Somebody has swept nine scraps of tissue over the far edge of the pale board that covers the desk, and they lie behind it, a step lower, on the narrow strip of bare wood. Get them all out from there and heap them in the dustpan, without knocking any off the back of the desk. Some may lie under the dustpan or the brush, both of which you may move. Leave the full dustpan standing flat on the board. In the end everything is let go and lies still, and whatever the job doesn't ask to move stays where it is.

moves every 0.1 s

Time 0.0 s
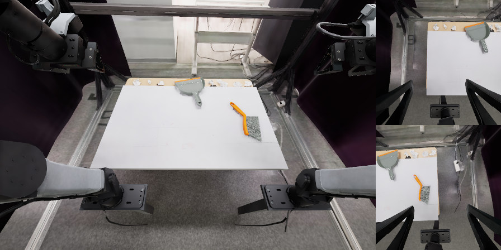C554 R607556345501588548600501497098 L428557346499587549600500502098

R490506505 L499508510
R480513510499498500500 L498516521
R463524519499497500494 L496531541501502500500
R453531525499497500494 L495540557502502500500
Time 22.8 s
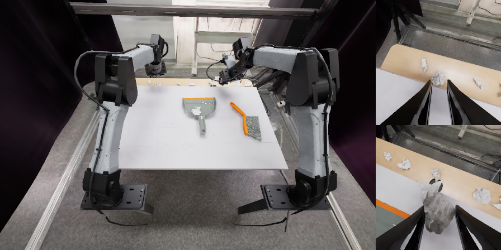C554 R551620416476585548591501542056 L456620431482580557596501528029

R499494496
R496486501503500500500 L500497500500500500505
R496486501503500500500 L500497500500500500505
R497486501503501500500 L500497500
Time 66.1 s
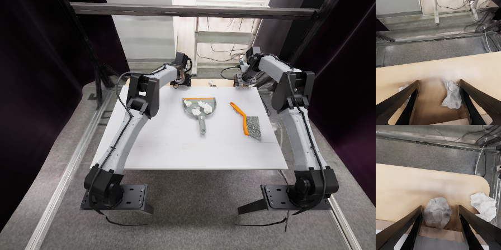C554 R582638433495590544599498515066 L494638439509575566599500486075

R491540481489497500500 L485509492493497502500
R491540481489497500500 L485509492493497501500
R491539481489497500500 L486509492493497501500
R491539481490497500500 L487509493494497501500
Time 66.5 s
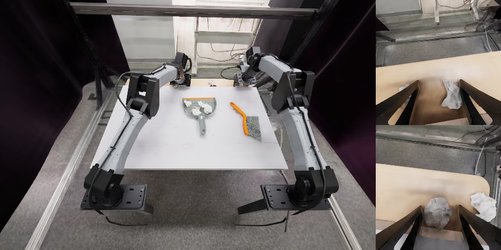C554 R582638433495590544599498515066 L493638439509575565599500486075

R491539481490497500500 L487509493494497501500
R491540481490497500491 L495489497499499500500
R491540481489497500491 L503469502505500499500
R492539481489498500488 L507459488502502499496
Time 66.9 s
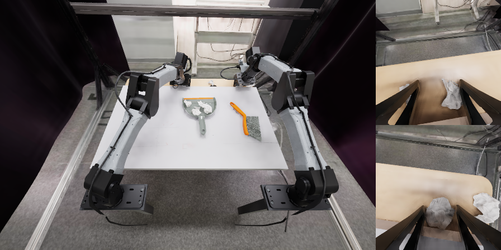C554 R581638432494590544599499515058 L493638438509576565599500486075

R495539481490498499493 L510448475498504499500
R495539481490498499488 L514448468496507500493
R495539481490498499489 L518451468496508500495
R496539481489498499491 L520457480500507498500
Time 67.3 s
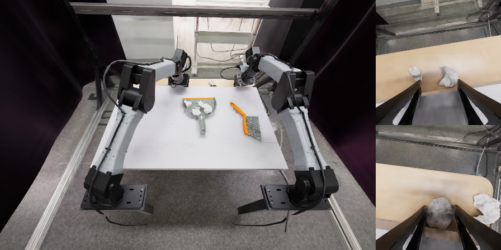C554 R581638433494590544599499515052 L491633428507582557599503484068

R496539481489498499492 L519463491502506497500
R496539480489498499493 L516467498504504496500
R494542479488498499500 L513467503505503496500
R494542479488498500500 L513467503505503496500
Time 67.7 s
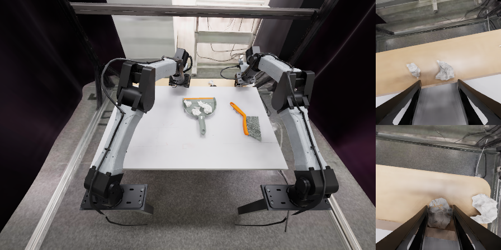C554 R581638433494589544599499515046 L492633426507583556598503482068

R495542479488498500500 L513467503505503496500
R495542479488498500500 L513467503505503496500
R494542479488498500500 L513467503505503496500
R494542479488498500500 L513468504506502496500
R494542479488498500500 L511468508507501496500
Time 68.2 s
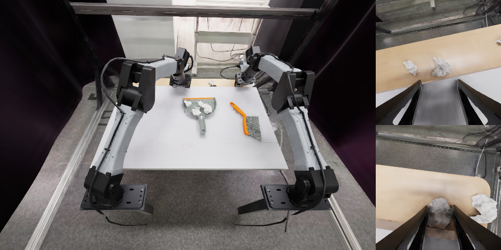C554 R581638433494589544599499515046 L495632424510584553598502479068

R494542479488498500500 L508470511508500496500
R494542479488498500500 L503474512508499497500
R494542479488498500500 L501477512507499497500
R494542479488498500500 L501477512507499497500
R494542479488498500500 L501477512507499497500
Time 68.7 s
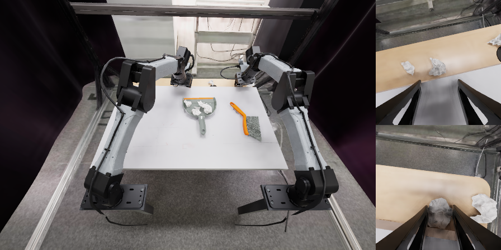C554 R581638433494589544599499515046 L496631423511584553598501478068

R494542480488498500500 L501476513508499497500
R494542480488498500500 L501476513508498497500
R494542479489498500500 L502478513508499497500
R494542479489498500500 L502481512507499497500
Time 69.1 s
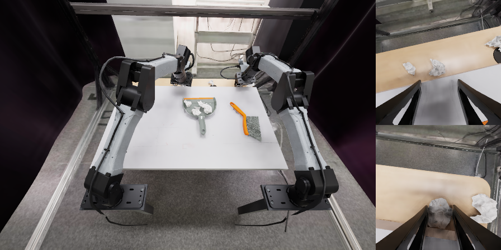C554 R581638433494589544599499515046 L496629424511584554597501478068

R494542479489498500500 L501483512507498498500
R494542480488498500500 L502484511507499498500
R494542480488498500500 L501484511507499498500
R495542479488498500500 L501484512506498498500
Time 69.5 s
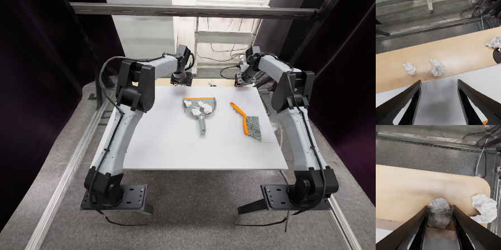C554 R581638433494589544599499515046 L496629424512583554597501478068

R494542479489498500500 L501484511506498498500
R494542479489498500500 L501484511506498498500
R494542479489498500500 L500488510505498498500
R494542479488498500500 L499489509505498498500
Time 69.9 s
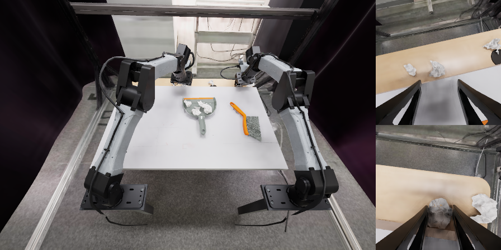C554 R581638433494589545599499515046 L496628424512583555597501478068

R494542479488498500500 L499488509505498498500
R494542479488498500500 L500488509505498498500
R495531484491498500500 L492489511506494498500
R497520489494499500500 L484490513506490498500
R496508495498498501508 L473491515506484498491
R495496501501497503508 L463491517506478499491
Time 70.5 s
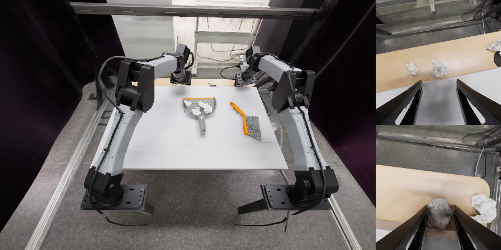C554 R581638433495589545599499515050 L494628425509583556599500483062

R490496504503494505513 L461491517507478499493
R485496507504491507508 L464492516507480499500
R482497506504491507508 L472492513506483499500
R477497506504491507500 L477491513506486499500
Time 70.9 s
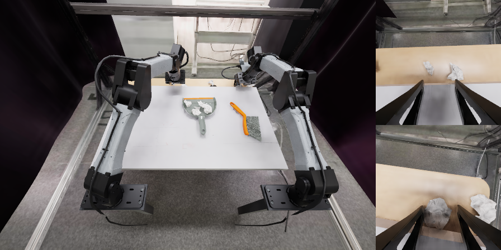C554 R582638433492589544598501517062 L485628427500582557600501498058

R476497506504493506505 L481491512506487500500
R475497506504493505500 L481491512506488500500
R475497507504494505505 L484492511506490500500
R472497506504493505500 L487492510505492500500
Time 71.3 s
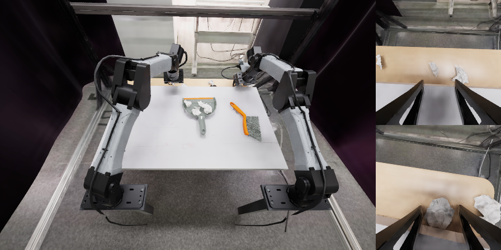C554 R580638433490589544598502519068 L482628428496581558600501505058

R470496507504493505500 L490493509505494500500
R469496507505494505500 L491492509505495500500
R470497508505495505500 L492493509505495500500
R470498507505495505500 L492493509505495500500
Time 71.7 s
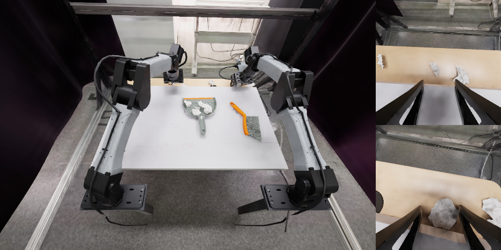C554 R576637433488589544598502521069 L482628428496581558600501506058

R470499506505496505500 L492493509505495500500
R469499506505496505500 L492493509505495500500
R468499505504496505500 L492493509505495499500
R467496504504496506500 L493493509504496499500
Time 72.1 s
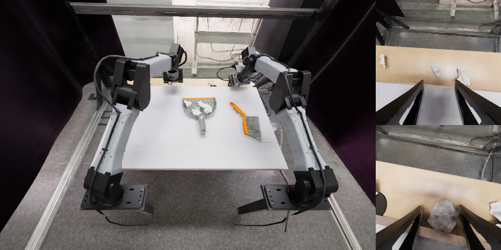C554 R573638433488588545597502522069 L481627429494581559600501508058

R467496504504497506500 L495494507503497499500
R469497504504497505500 L497495505503498500500
R473497504504497505500 L498496505
R477497504503497505500 L499496504
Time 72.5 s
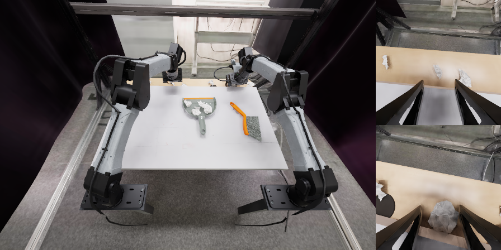C554 R569638433488588546597502523069 L480627429494580560600501509058

R480497504503497505500 L499497504
R481497503503497505500 L499497504
R481497503503497505500 L499497504
R481497503503497505500 L499497504
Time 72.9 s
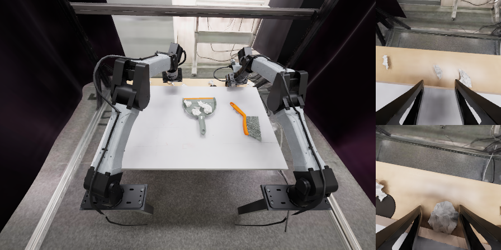C554 R569638434488588547597502523069 L480627429493580560600501510058

R481497503502497505500 L499497504
R481497503502497505500 L499497504
R481497503502497505500 L499497504
R481497504503497505500 L499497504
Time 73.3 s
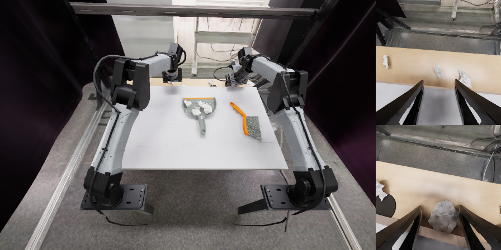C554 R569638433488588546597502523069 L480627429493580560600501510058

R481497504503497505500 L499497504
R481497504503497505500 L499497504
R481497504503497505500 L499497504
R481497504503497505500 L499497503
R481497504503497505500 L500498503
R483498504503497505500 L500498502
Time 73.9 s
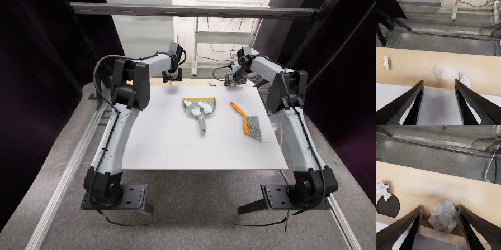C554 R567638433485587547597504524069 L480626430493579561600501510058

R488499504502498504500 L499499502
R495499503 L500499502
R500498504 L500499502
R502498504 L500499502
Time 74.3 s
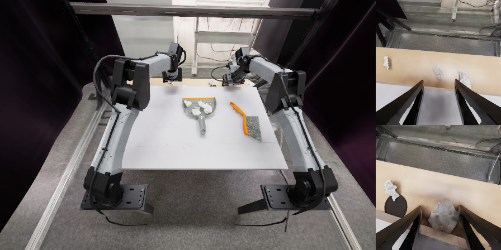C554 R564638433483587547597506525069 L480626430493579561599501510058

R502498504 L500498502
R502498504 L500498501
R502499504 L500499501
R502499504
R502499504
R502498505503504499500 L498506504
R503497505503507497500 L495512507
R505497506504514494500 L494521511
R507496504504519491500 L493529514
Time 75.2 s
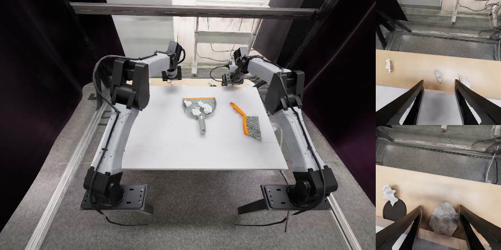C554 R564638435488586550598503519069 L479625433493577563599499511058

R509495504505523489500 L495538513
R511493504506525489500 L497545509496501501500
R514493504508526489500 L499543505495502501500
R516493506510527489500 L501537504496502501500
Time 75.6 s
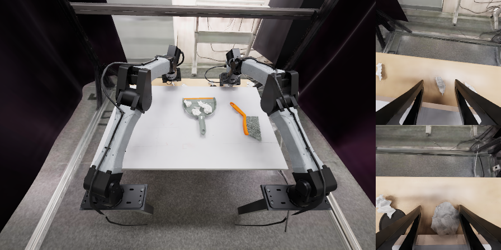C554 R563638435506584554600494499069 L478631437493576564599499513058

R518494506509523490500 L500532502496502501500
R519495506509520491500 L500532500495502501500
R521497507506514493500 L499536495493502502500
R522498508505510494500 L498541489490502502500
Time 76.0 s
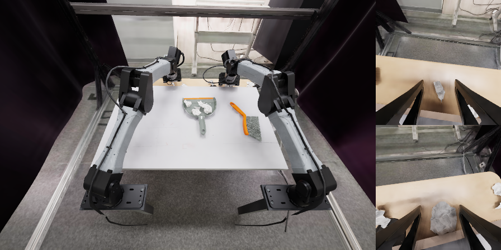C554 R565637435519580556598488484069 L478633439493576565599499513058

R521498507503506496500 L497548483487502503500
R521498506502505496500 L496551481486502503500
R520498506502504496494 L497553479485502503500
R522498506501504496494 L497553477484502503500
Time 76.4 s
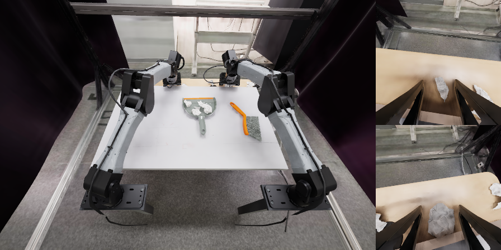C554 R566637435520580556598488482066 L477638437491579560599501513058

R523498505501504496494 L497547480486502502460
R523498505501503496500 L497547479487502502460
R523499504501503496500 L496547479487502503470
R522499503500502496500 L496547479487502503490
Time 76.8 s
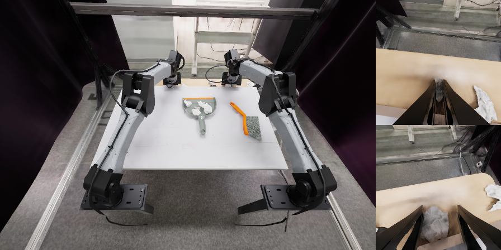C554 R569637436521580556597488481062 L477638437491579560599501513015

R519499503500502496500 L497547479487502503494
R517499502500502496500 L497547479487502502500
R515499501500501496500 L497546479487503502500
R514499501500501496500 L497546479487503502500
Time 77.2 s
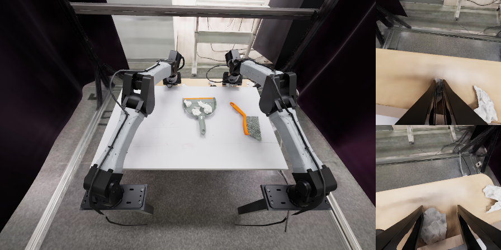C554 R570637437521580556597488480062 L477638437491579560599501513013

R514499501500501496500 L497547479487502502506
R514499500500501496500 L497547479487502502500
R514499500500501496500 L497547479487502502500
R514499499499501496500 L497547479487502502500
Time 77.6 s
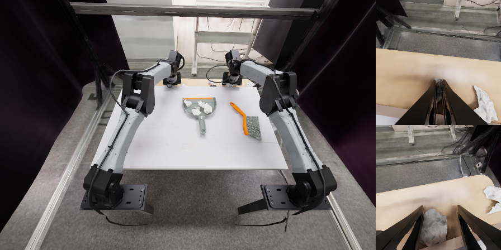C554 R570637437521579557597488480062 L477638437491579560599501513013

R514499499499501496500 L497547479487502502500
R514499499499501496500 L497546479487502502500
R514499499499501496500 L496545479487502503500
R514499499498501495500 L497545479488502503500
R514499499498502496500 L496545479488502503500
R514499499499502496500 L496545479487502503500
R514499501500502496500 L496545479487502503500
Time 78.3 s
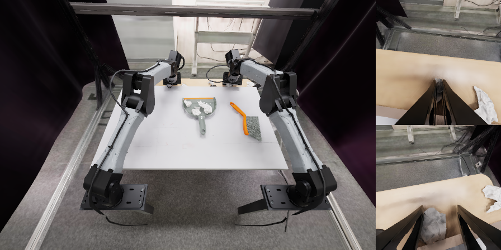C554 R570637436521580556597488480062 L477638437491579561599501513013

R514499501500502496500 L496545478487502503500
R514499501500502496500 L497544479487502502500
R514499501500501496500 L497544479487502502500
R514499501500502496500 L496545479487502503500
R514499501500502496500 L497544479487502502500
R514499501500502496500 L497544479487502502500
R514499501500502496500 L497544479487502502500
R514499501500502496500 L497544479487502502500
R514499501500502496500 L497544479487502502500
R514499501500502496500 L497544479487502502500
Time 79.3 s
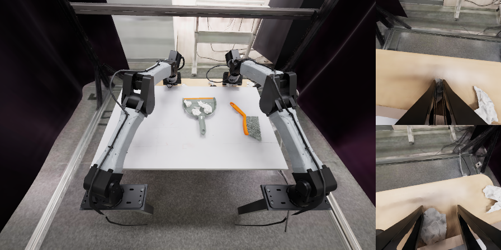C554 R570637436522580556597488480062 L477638437491579561599501513013

R513499501500501496500 L497544479487502502500
R512499501500501497500 L497544479487502502500
R506499500 L497544479487502502500
L497544479487502502500
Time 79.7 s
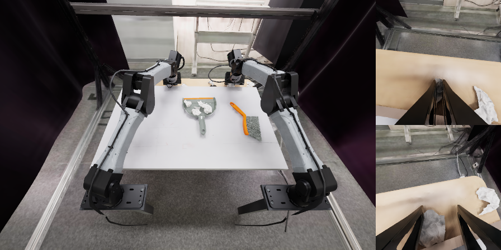C554 R574637437524579556597486479062 L477638437491579561599501513013

L497544479487502502500
L497544479487502502500
R498495500 L497538483489501502490
R497490500500497499500 L497531487491500502490
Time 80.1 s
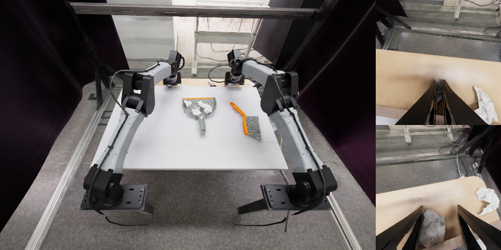C554 R574637437524579556597485479062 L477638438491579560599501513013

R498486501500496499494 L497524490493500502490
R499483503501494500494 L498517493495500501490
R502484504500493500491 L499512496497500500490
R506485505500492500494 L499506499499500500490
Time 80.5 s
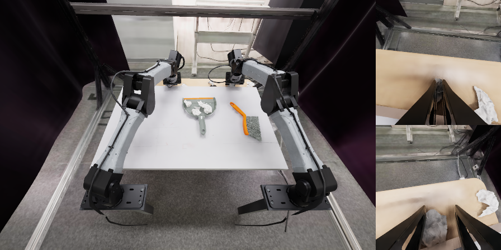C554 R574637437523579557597483484053 L477638438491579560599502513013

R510485505500492500492 L499507499
R511486506500492500494 L499507499
R507486504500494501500 L499507499
R502486504501495502500 L499507499
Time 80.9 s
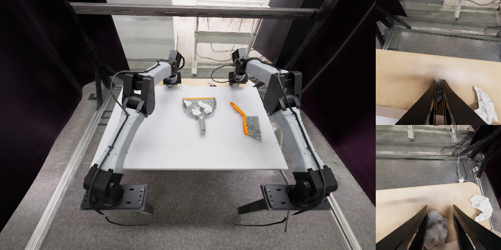C554 R578637438522580556598481489046 L477638438491579560599502513013

R497489503501496502500 L499507499
R495492502501497502500 L499507499
R496494502501498503500 L499507499
R496497502500498503500 L499507499
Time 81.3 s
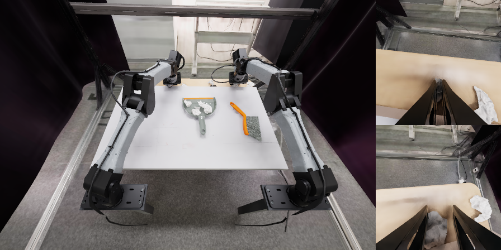C554 R578637438521580556598481490046 L477638438491579560599502513013

R496501501500498503500 L499507499
R496504500499498503500 L499507499
R496509498497499502500 L499507499
R496513495496499502500 L500507499
R496512496496499502500 L500507499
R496512496497499502500 L499507499
R496512496497499502500 L499507498
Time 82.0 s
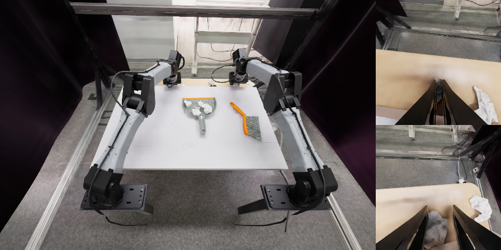C554 R578637438521580556598481490046 L477638438491579560599501513013

R496512496497499502500 L499507498
R496512496497499502500 L499507498
R496513496497499503500 L499507498
R496512496497499503500 L499507498
R496513496497499502500 L499507498
R496513496497499502500 L499507498
R496512496497499502500 L499506498
R496513496497499502500 L499507498
R496512496497499502500 L499507498
R496513496497499502500 L499507498
R496512496497499502500 L499507498
R496513496497499502500 L499507498
R496512496497499502500 L499507498
R496513496497499502500 L499507498
R496513496497499502500 L499507498
R496513496497499502500 L499507498
R496512496497499502500 L499506498
R496512496497499502500 L499506497
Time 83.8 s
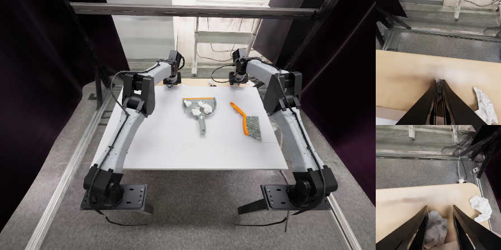C554 R578637438521580556598481490046 L478638438491579561599501513012

R496512496497499502500 L499506497
R496512496497499502500 L499506497
R496512496497499502500 L499506497
R496512496497499502500 L499506497
R499490497500500501500 L499493497500500500505
R500469498504500500500 L499481497502500500500
R510460493504503503509 L499455497504500499500
R520450489503506506509 L499429498507500498500
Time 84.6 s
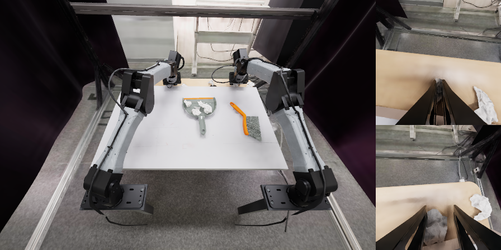C554 R579636436520581556598482491051 L477638437491579561599501513012

R536452485500510511520 L511417484508502498500
R548456486499514514516 L525407473511505497500
R544458491502514514516 L542412461512509497500
R533459493503512512508 L557429444507512498505
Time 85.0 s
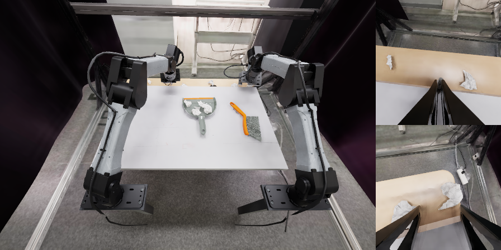C554 R595635430518587545597491478074 L479626426493579561600501509010

R513460499505506509500 L567452434504514499500
R498458505507502506500 L566462439506513498500
R491457509509500503500 L557460445508510496500
R492456510510500502500 L554452451510509495500
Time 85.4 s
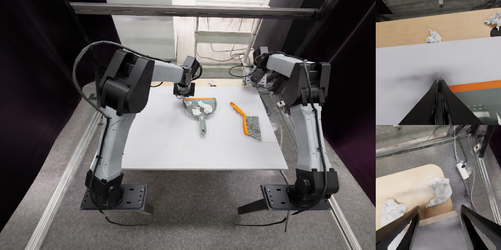C554 R598636427515590542597495475076 L499628400501584554600505491009

R494455511510501501500 L553451454510508494500
R494454512510501501500 L553457454509508494500
R495453513511501501500 L546466463509506494500
R495453514511500501500 L537473472509503494500
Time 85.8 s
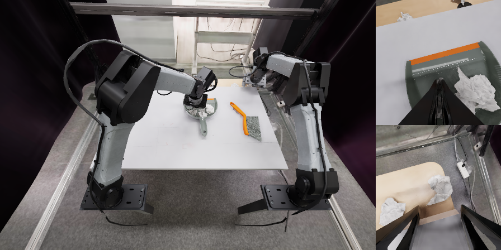C554 R597636426515590541597495474076 L513628381507585553598505480009

R495453514511500501500 L527478485510499493500
R495453514511500500500 L521487489509498493500
R496453514511500500500 L516487494507498494523
R496453514511500500500 L515486494505500495523
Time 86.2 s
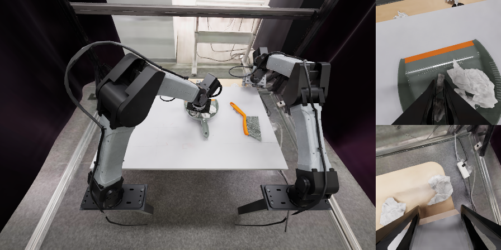C554 R597636426515590541597495474076 L516630377507582557598504481024

R496453514511500500500 L513481498504500495514
R496453514511500500500 L511478504505500495500
R496453514511500500500 L510477505505500495500
R496455514511500500500 L510478505505500495500
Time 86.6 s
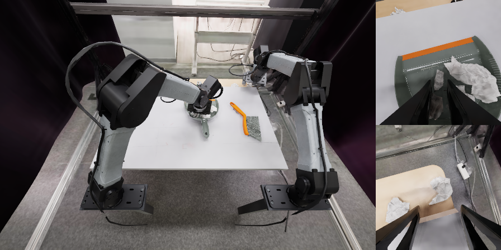C554 R597632427515589543597496475076 L517631376507582556598504481031

R497463512509501500500 L510478505505500495500
R499477509507501500500 L511477504505500495500
R501491505503501500500 L510465503505500495500
R502499502 L509453501505500495500
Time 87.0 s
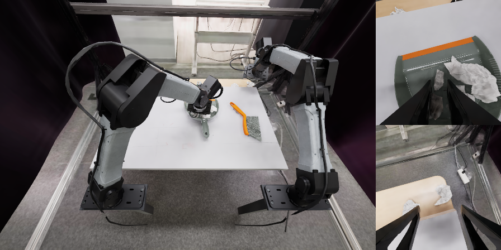C554 R596625430514586549597498475076 L516631376507583556598504482031

R502499502 L492444512505498495500
R502499502 L477435524505495495500
R502499502 L461439542506493494507
R502500502 L449446555507492494507
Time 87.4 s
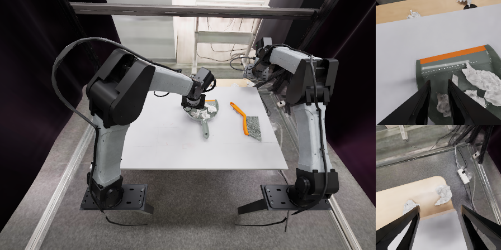C554 R596625430514586549597498475076 L506626382503584554599504488035

R502500502 L445457557507492495508
R502500501 L447463555507494495505
R502501501 L452466555507495496507
R502501501 L452472556506496497500
